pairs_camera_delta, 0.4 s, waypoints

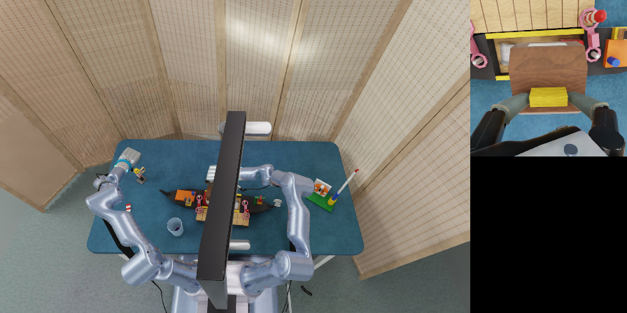R -92 141 1274, -2 55 83, -99 -15 8, 39, tips 3 69 132, 5 130 140, -7 87 84, -25 86 81, -44 91 80. L -527 49 1365, -22 50 84, 24 -81 54, 36, tips -1 65 137, 1 123 144, 11 83 87, 29 83 82, 48 89 80. Camera 1333, 2 -55 -83

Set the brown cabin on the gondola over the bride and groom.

R: position x=-11 y=+6 z=-2 rotation rx=+0.3 ry=-0.9 rz=-1.9 grip=-39 thumb thumb_x=+0 thumb_y=+0 thumb_z=+0 index index_x=+0 index_y=+0 index_z=+0 | L: position x=+0 y=+0 z=+0 grip=+5 thumb thumb_x=+0 thumb_y=+1 thumb_z=+0 index index_x=+0 index_y=-1 index_z=+0
